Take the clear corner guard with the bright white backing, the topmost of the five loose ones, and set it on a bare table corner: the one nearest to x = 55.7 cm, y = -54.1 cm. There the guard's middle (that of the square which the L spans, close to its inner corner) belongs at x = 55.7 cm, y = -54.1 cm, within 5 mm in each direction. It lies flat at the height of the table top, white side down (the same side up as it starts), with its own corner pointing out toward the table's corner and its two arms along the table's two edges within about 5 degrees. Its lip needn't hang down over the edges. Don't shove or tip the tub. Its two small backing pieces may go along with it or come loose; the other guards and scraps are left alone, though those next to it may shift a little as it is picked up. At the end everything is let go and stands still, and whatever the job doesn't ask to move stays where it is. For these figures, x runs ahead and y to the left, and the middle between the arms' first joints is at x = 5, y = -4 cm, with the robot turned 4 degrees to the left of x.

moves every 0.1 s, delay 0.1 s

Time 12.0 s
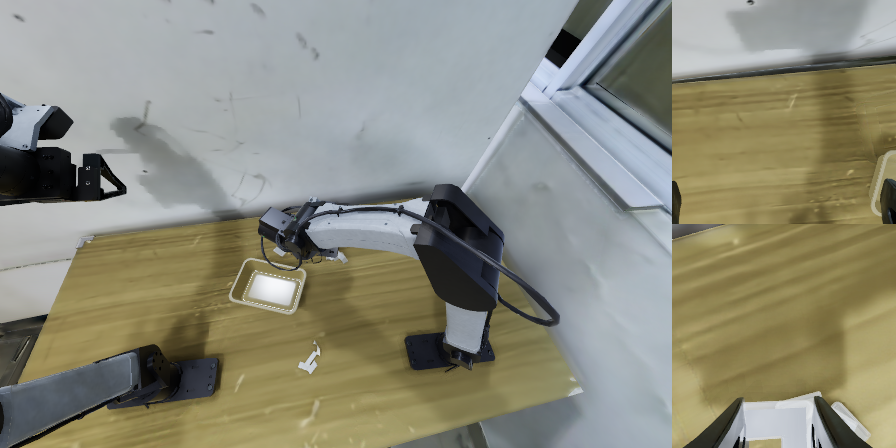C557 R502642334521582554597488479034 L403580317496588547599499510098

R525494518499497499500
R530501517498494498500
R537503518497493497500
R530505512496494497500
R528508510496492497500
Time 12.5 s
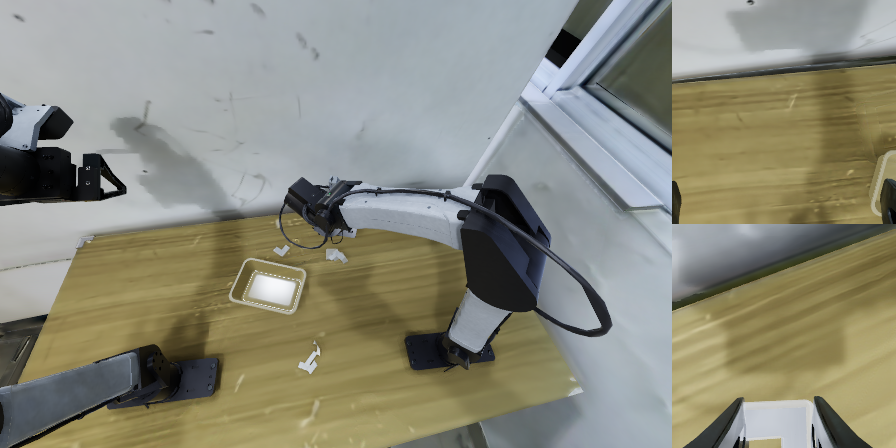C557 R513635345519580557597492479034 L403580317496588547599499510098

R531511510495492498500
R538512512495491498500
R529511508495492498500
R528513506494491497500
R529516508494491498500
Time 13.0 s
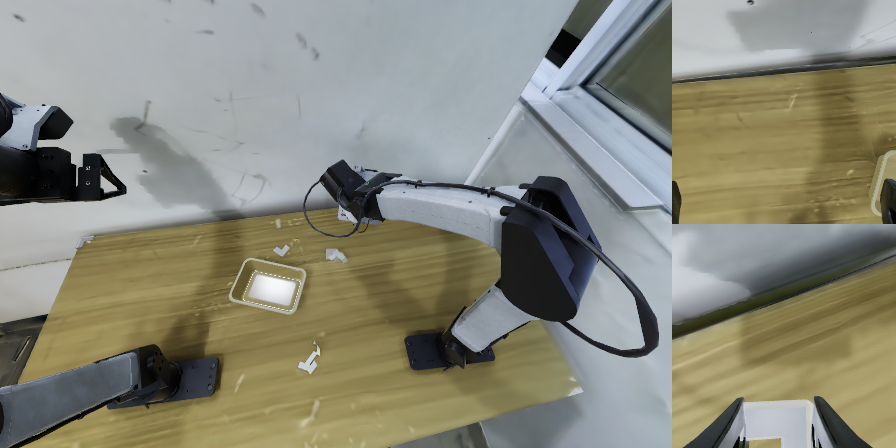C557 R526633352516579559598493483034 L403580317496588547599499510098

R536516511494490499500
R527515506495491499500
R525515504495490499500
R527517506495490500500
R534518508495490500500
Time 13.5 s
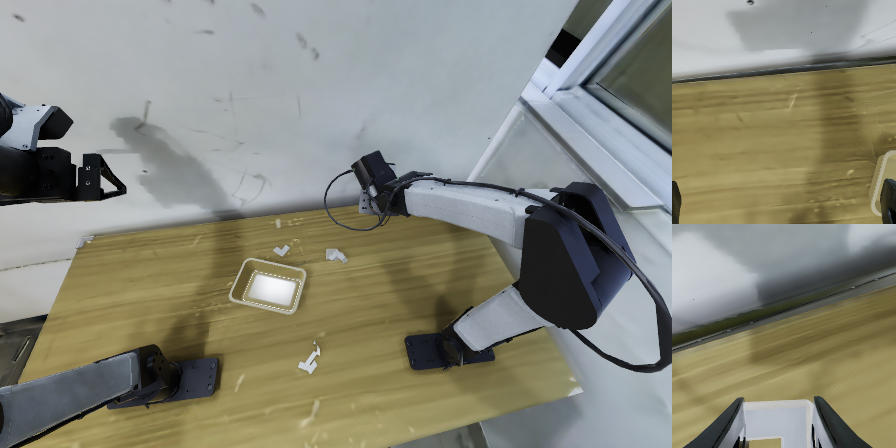C557 R539633359513579560599493488034 L403580317496588547599499510098

R525517504494491500500
R522518503494489501500
R524518506495489502500
R531519507496489502500
R521518503496490502500
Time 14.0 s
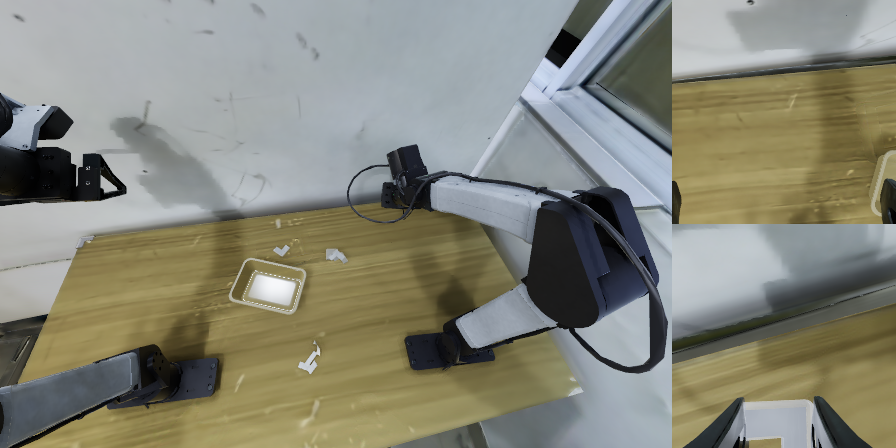C557 R554634365511579561599493492034 L403580317496588547599499510098

R519519502495489502500
R522519505496488503500
R529520507496489503500
R519523502495489503500
R516526502494488503500
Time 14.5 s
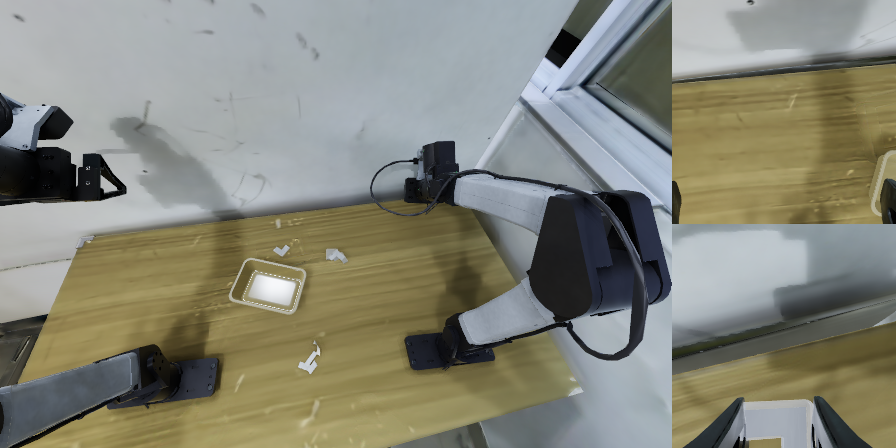C557 R567634370508578562600493495034 L403580317496588547599499510098

R519529505494488504500
R527530509495488504500
R517524508497489504500
R516518511498488504500
R519516514499488505500
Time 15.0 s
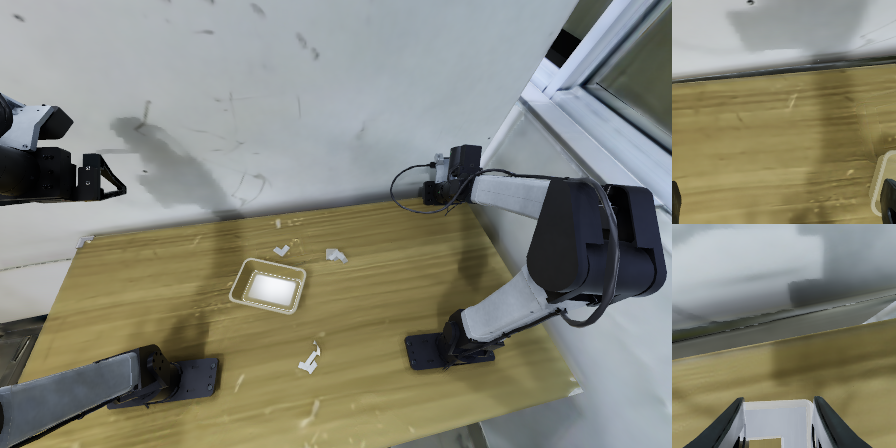C557 R582639373504580560600493501034 L403580317496588547599499510098

R527518517500489505500
R518519512499490505500
R516519512499490505500
R519518513500490505500
R525520513499491505500
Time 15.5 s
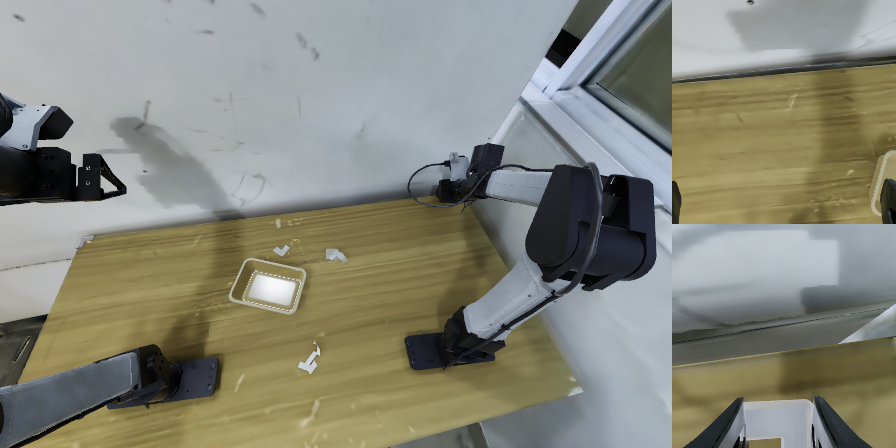C557 R595641378500579561600495507034 L403580317496588547599499510098

R519521509499492505500
R513521507498492505500
R509520506498493505500
R509520506498494505500
R507520504498494505500
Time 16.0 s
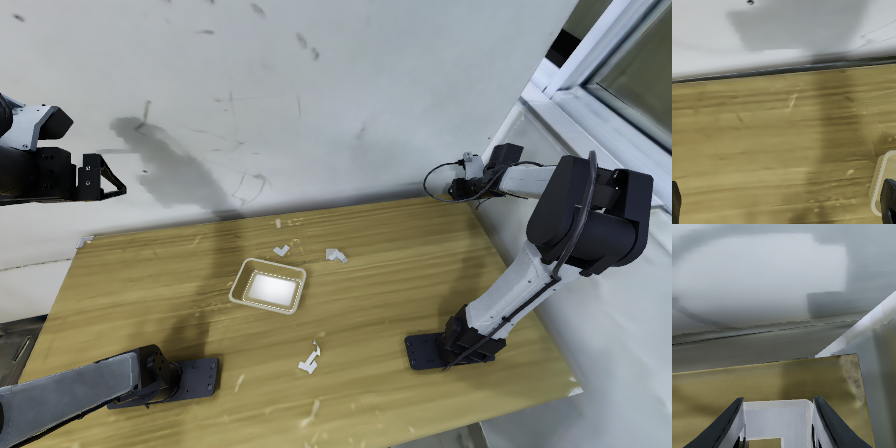C557 R606643381499579561599494509034 L403580317496588547599499510098

R504520503498494505500
R502519502499495505500
R500519502499495506500
R500519502498496506500
R500518503498496506500
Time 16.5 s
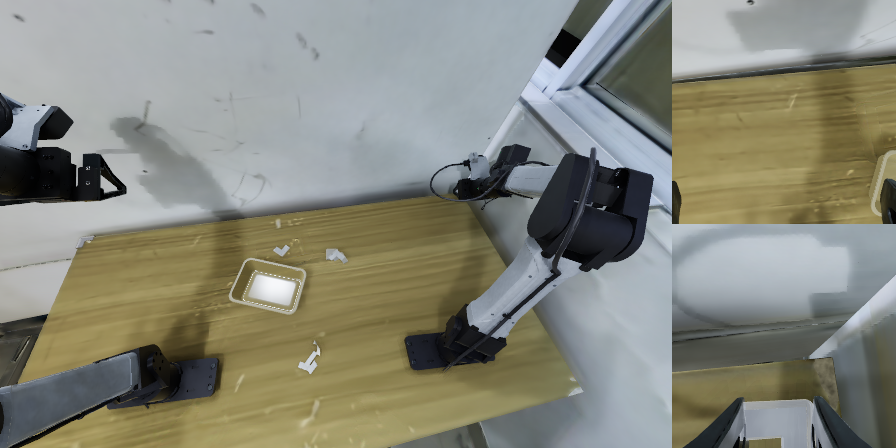C557 R611645383498579561599494510034 L403580317496588547599499510098

R500518502498496506500
R498518501499496506500
R495519500498496506500
R493518500498496506500
R492518501498496505500
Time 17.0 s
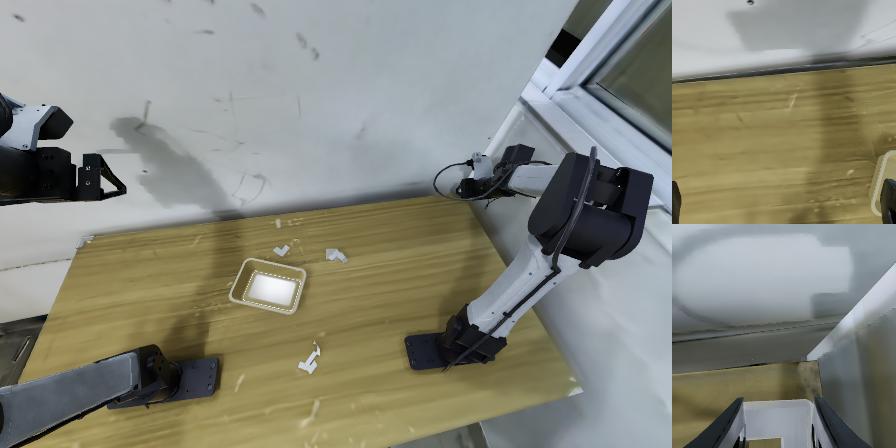C557 R614645384498579561599494510034 L403580317496588547599499510098

R492517500498496506500
R492518500498496506500
R493515499499497505500
R495508499500498503500
R498502500
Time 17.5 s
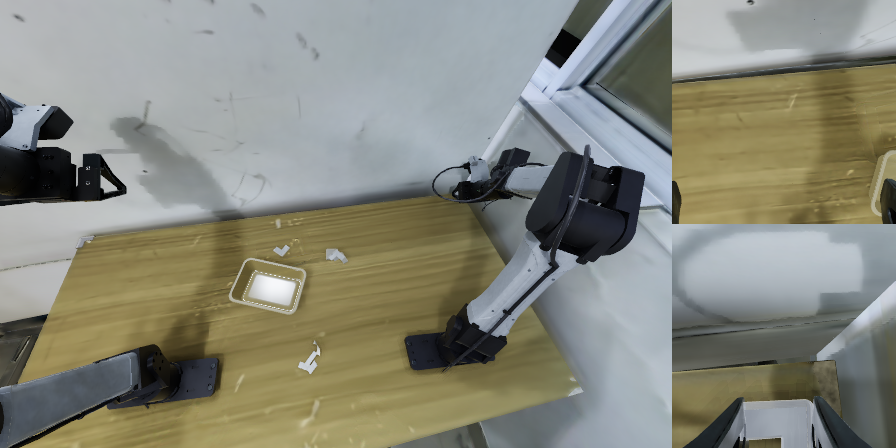C557 R612649384493580560599498513034 L403580317496588547599499510098

hold
hold
R500502499
R500502499
R500503498
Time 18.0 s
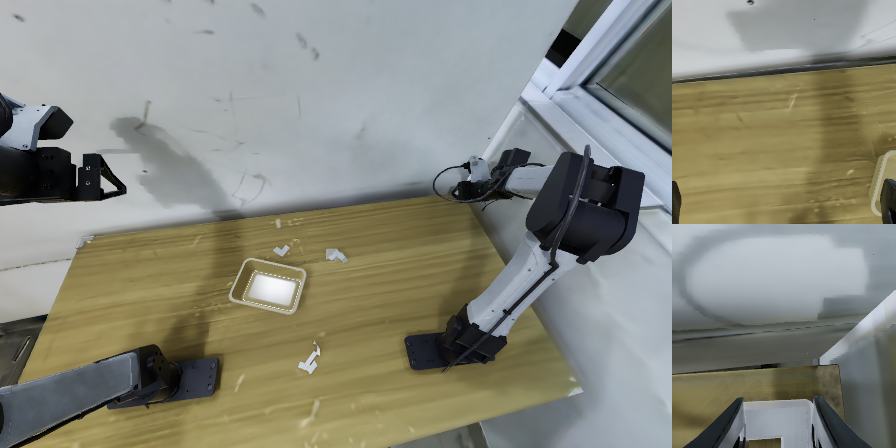C557 R612649384492579561599499514034 L403580317496588547599499510098

R499503498
R500503498
R499503498
R499503498
R505505504
R509507510
R512505514
R513498517
R511494516
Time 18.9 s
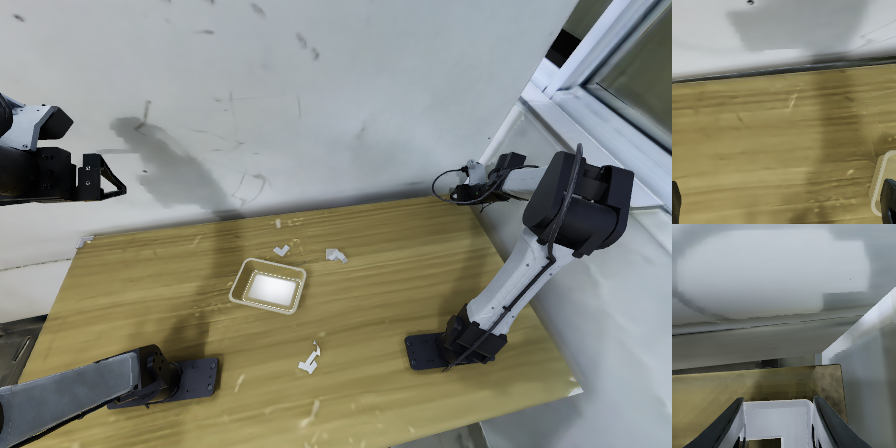C557 R614654385492581558599501513034 L403580317496588547599499510098

R509495514
R508497512
R508497512
R507497512
R507499511
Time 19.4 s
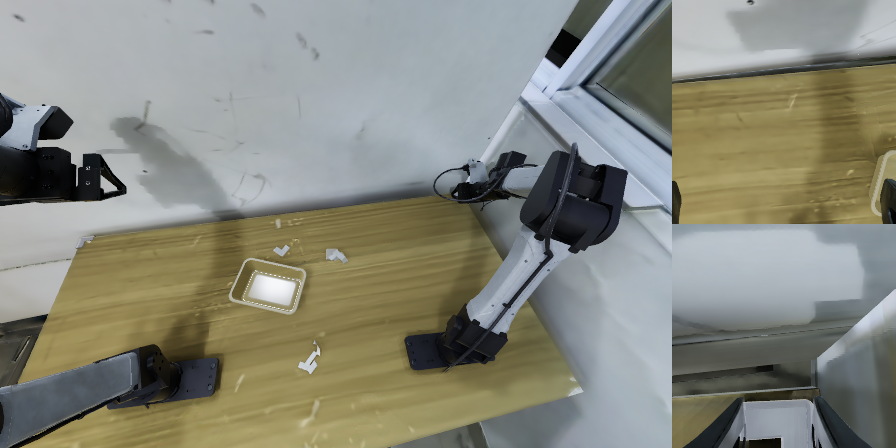C557 R616655388492580559599500513034 L403580317496588547599499510098

R506499509
R505499506
R504499505
R504499504
R504499504
R504499504
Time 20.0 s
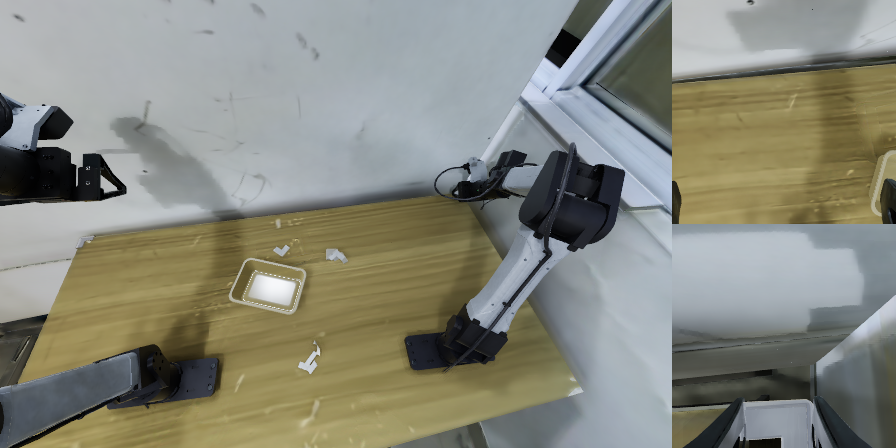C557 R617655390492580560599500514034 L403580317496588547599499510098

R503499503
R502499501
hold
hold
hold
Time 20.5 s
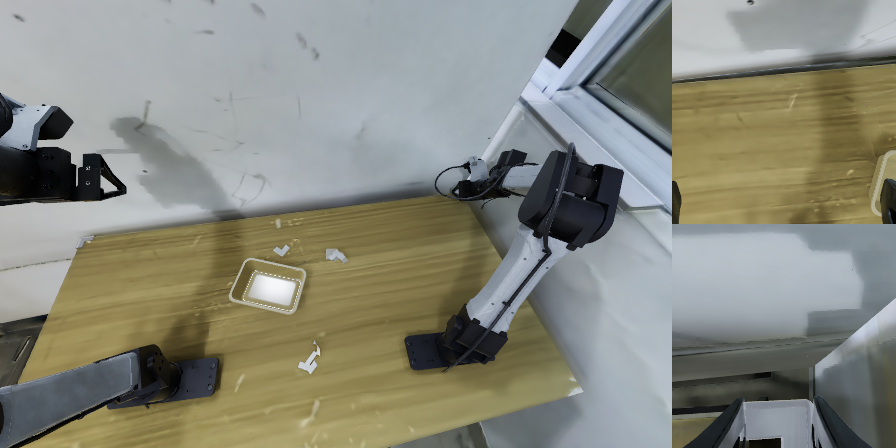C557 R618655391492579560599500514034 L403580317496588547599499510098

R501499500499500499523
R501499500500500500523
R500499500500500500512
hold
hold
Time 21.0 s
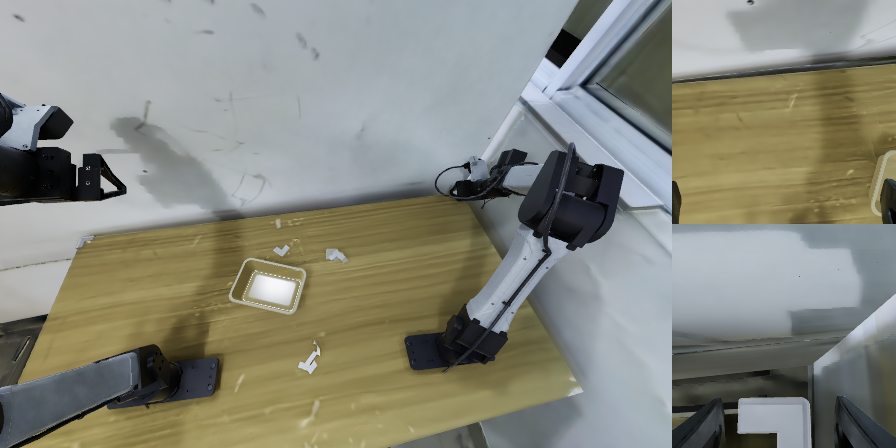C557 R618655391492580560599499514056 L403580317496588547599499510098

hold
R500492500
R500485500
R498472493
R497459486
R492449473504500498500
R487443463506500497500
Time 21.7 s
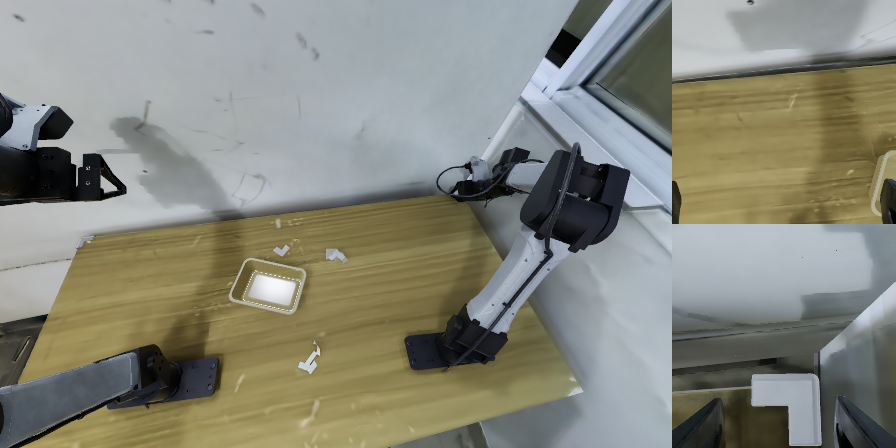C557 R617652387491582556599502513056 L403580317496588547599499510098

R489458472505499498500
R493476485503499499500
R496491493
R495497493
R496495494
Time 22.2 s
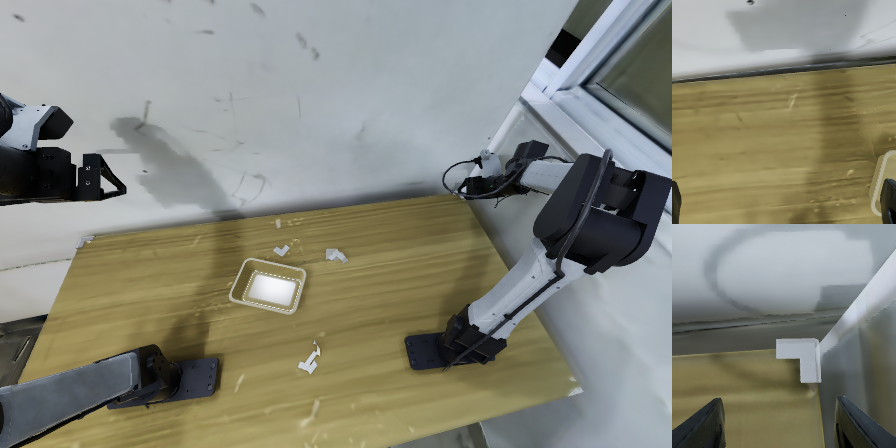C557 R615641380493580559599499513056 L403580317496588547599499510098

R496495494
R497493496
R498491499
R498492500
R498496500
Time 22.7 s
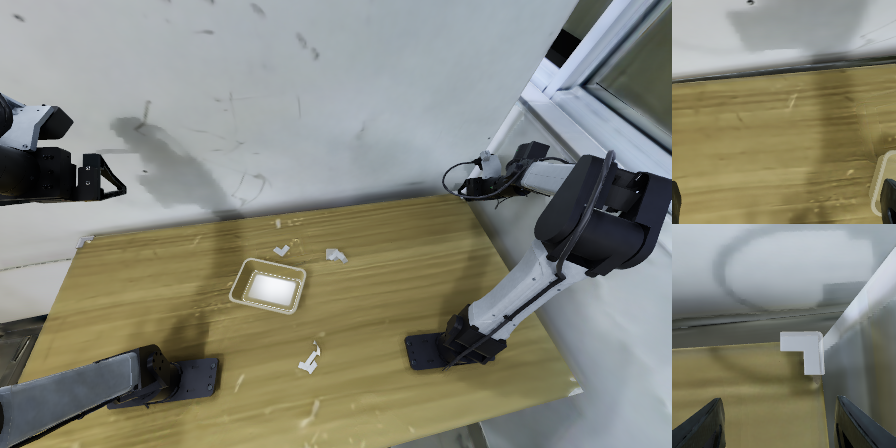C557 R614640379493580559599499513056 L403580317496588547599499510098

hold
hold
hold
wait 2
R487499494
R474498488
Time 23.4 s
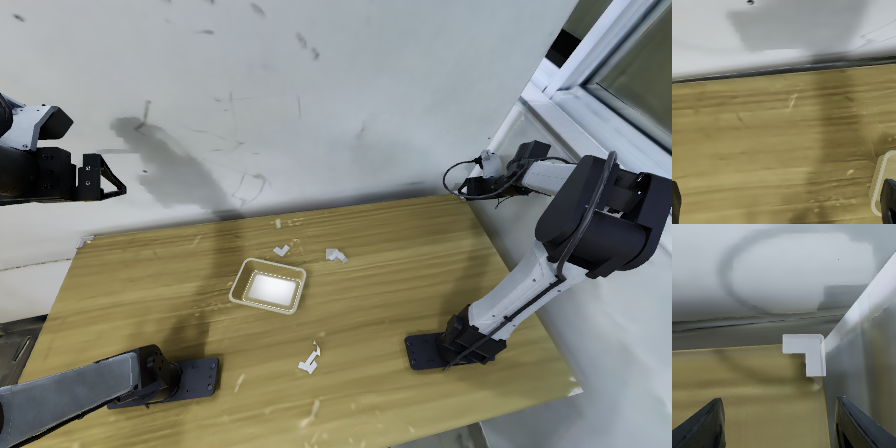C557 R614640378492580560599500514056 L403580317496588547599499510098

R466495484499497499500
R460491488499494498500
R461492487498494497500
R462497484496494496500
R462499483496494496500
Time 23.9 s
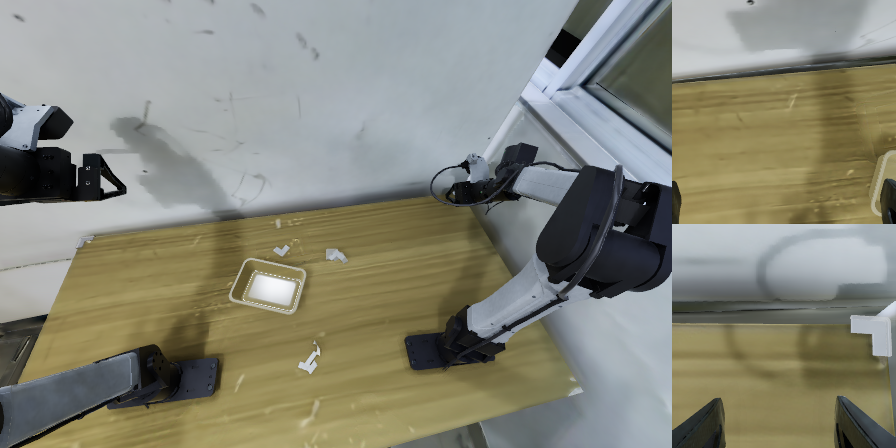C557 R599637371487581557598500522056 L403580317496588547599499510098

R463500483496494496500
R476500489497496497500
R476500489497496497495
R472502487496496496495
R463502483496494496492
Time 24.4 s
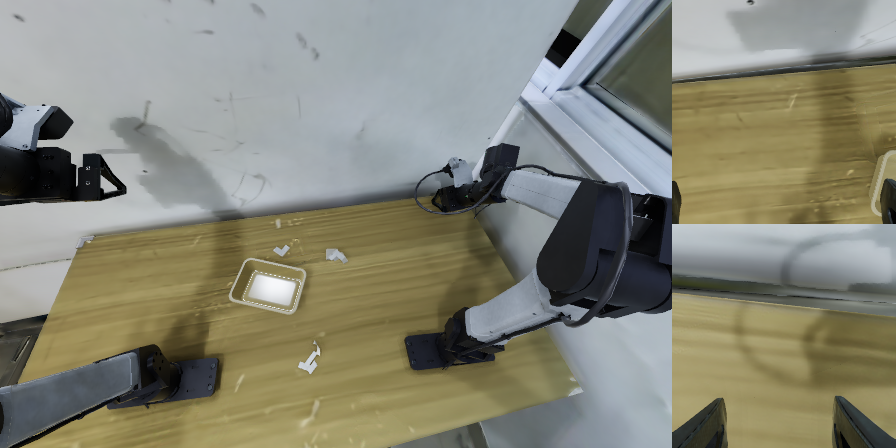C557 R587636365484583553595499531054 L403580317496588547599499510098

R475500489497497497492
R477501489497498497492
R473503487496497496492
R464503482495495496492
R476502489497497497500
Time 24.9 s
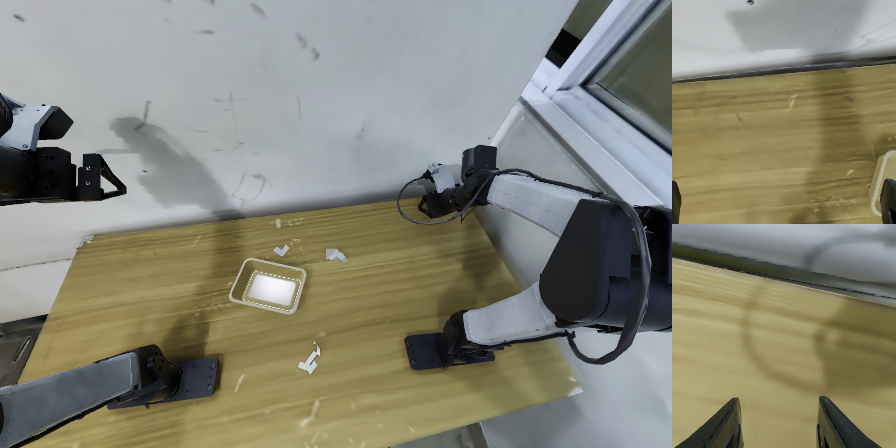C557 R574636359481586548591498540039 L403580317496588547599499510098

R478502489498498497492
R473504486497497497492
R464504482496495497495
R476503489497498497500
R477503489497498496492
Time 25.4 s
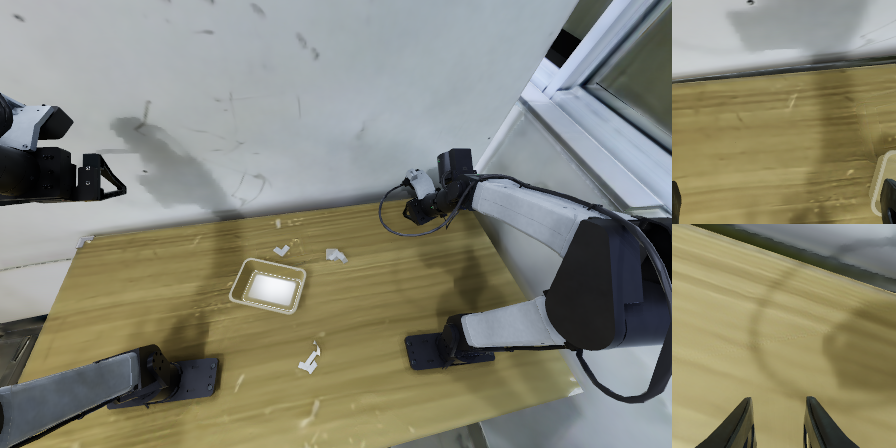C557 R559636352477588542586499550027 L403580317496588547599499510098

R474505486496498496495
R465505483496496496495
R478503489498498497500
R478504489498499496492
R474505487497498496492
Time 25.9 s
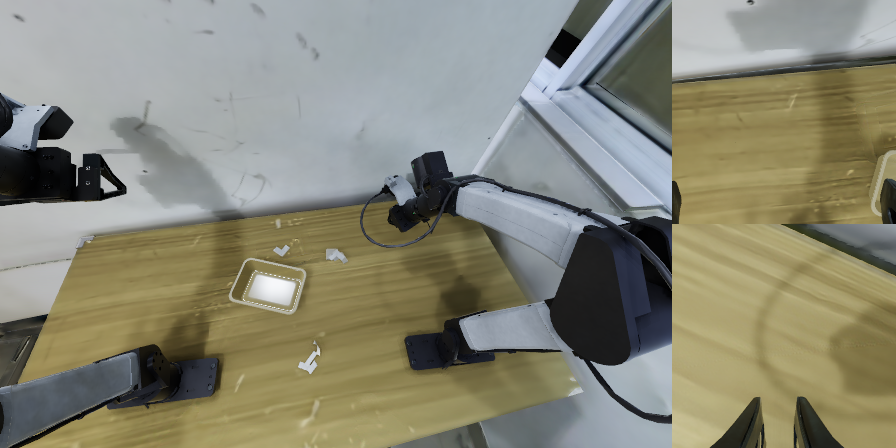C557 R547637346475590536581500558018 L403580317496588547599499510098

R465506483496496496495
R477505490498498497500
R477505492498499496495
R473506490497498496495
R464507487497496496500
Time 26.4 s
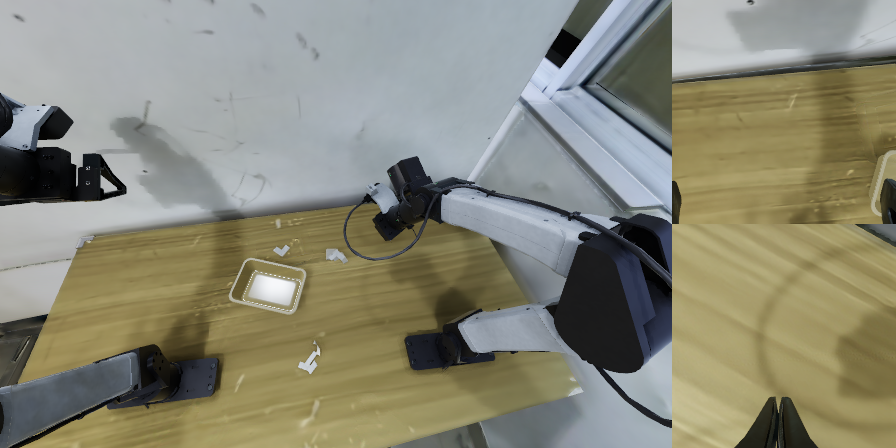C557 R535638338474592530576500565002 L403580317496588547599499510098

R474505495498498496500
R473503497499499497500
R468503496499498497500
R463505493499496497500
R472504497499498497500
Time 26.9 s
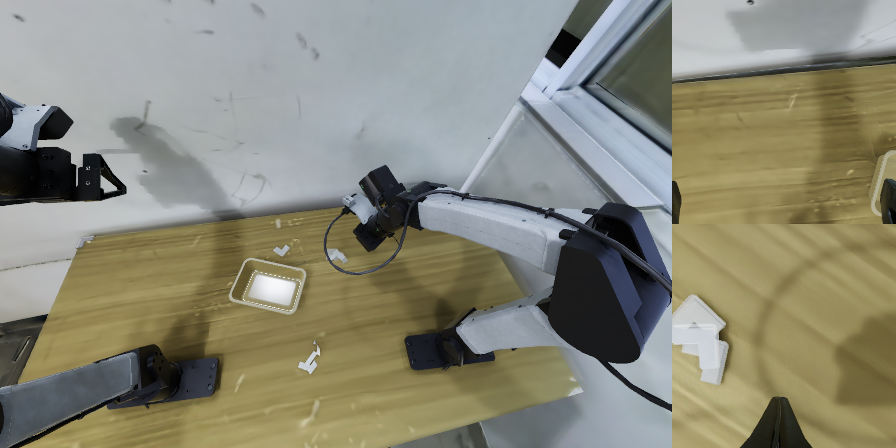C557 R522640331474594522569502572000 L403580317496588547599499510098

R476504499500501497500
R477503500502503497500
R477503500502503498500
R480503502502504498500
R482501505503504499500
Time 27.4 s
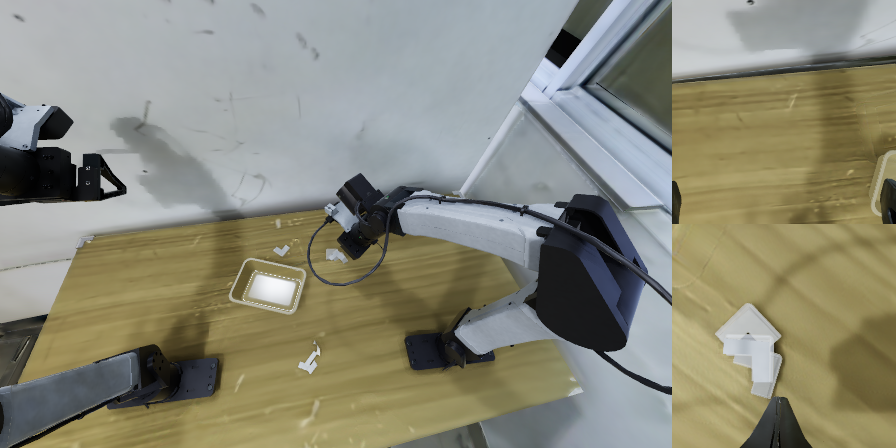C557 R514642326475595519567503575000 L403580317496588547599499510098

R483501506503503499500
R484501507503503499500
R483501507504503499500
R483501507504503499500
R483500507504502499500
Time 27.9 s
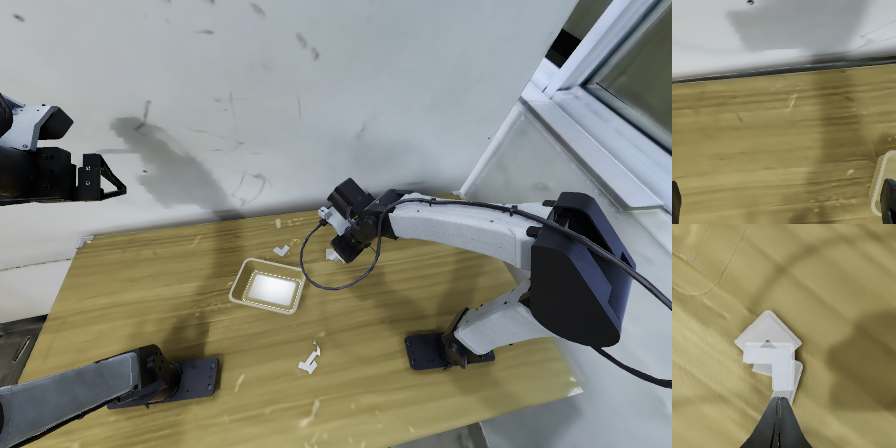C557 R511643324476595519567503574000 L403580317496588547599499510098

R486500508503502499500
R489500509503502500500
R491500509503502500500
R491500509503502499500
R491500509503502499500
R491500509503502499500
